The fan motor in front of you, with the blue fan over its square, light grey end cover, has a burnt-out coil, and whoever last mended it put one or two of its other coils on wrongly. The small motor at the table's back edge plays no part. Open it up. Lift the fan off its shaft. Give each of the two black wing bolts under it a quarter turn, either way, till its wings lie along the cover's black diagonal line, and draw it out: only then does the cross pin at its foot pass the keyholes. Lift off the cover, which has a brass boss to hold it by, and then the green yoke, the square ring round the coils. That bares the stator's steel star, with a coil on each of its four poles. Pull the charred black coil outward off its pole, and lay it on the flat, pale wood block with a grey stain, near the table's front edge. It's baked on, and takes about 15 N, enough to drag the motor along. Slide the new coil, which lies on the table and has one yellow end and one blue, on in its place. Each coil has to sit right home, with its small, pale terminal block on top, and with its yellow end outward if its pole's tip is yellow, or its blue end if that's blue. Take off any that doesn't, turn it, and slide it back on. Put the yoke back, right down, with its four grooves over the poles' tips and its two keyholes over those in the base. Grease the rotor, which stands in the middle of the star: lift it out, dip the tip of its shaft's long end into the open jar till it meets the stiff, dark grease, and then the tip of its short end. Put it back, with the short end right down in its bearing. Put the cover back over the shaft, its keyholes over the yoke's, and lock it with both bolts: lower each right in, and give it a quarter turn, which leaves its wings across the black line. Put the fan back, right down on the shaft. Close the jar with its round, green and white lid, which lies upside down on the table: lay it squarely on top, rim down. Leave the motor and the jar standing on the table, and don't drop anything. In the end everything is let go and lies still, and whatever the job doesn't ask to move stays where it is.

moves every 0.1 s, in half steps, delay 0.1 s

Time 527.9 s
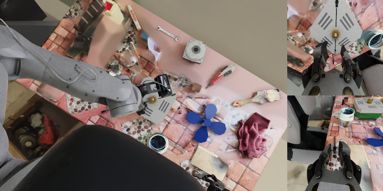C581 R543759218417534544547499588023e595659174 L503747284520598507530501405038e418664302

R502466499e510474467 L535494510495502516500
R504472498e506480469 L527494508498500513500
R505480502 L516498505498500508500
R503488501 L514498504497500506500
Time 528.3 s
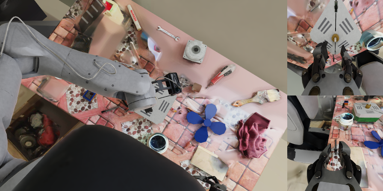C581 R543753217417534544547500588023e596655169 L508746285510599504529501404038e428664303

R503490501 L515498506498500508500
R503490501 L519498506498502508500
R502490499 L518498504496502509500
R502490499 L515498506497500511500e543476508
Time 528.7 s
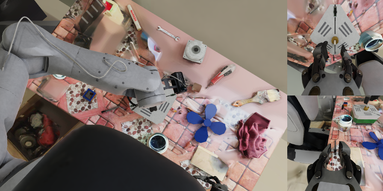C581 R544751218417534544547499588023e597653168 L510746286504600501528500404038e433662304

R501492497 L515498506498500508500e540472510
R501496497 L509498509
L502500504
hold
